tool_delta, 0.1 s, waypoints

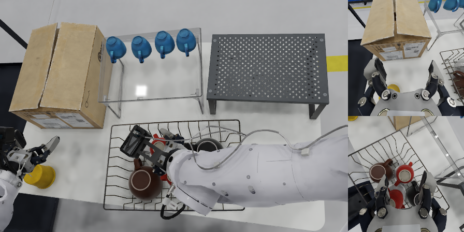R -174 721 207, -54 69 47, 57 -12 82, 76. L -512 704 256, 15 42 90, 99 0 -16, 106. Camera 887, -17 91 37, 98 18 0

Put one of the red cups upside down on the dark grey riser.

R490499521500500500501 L499500499500500500501
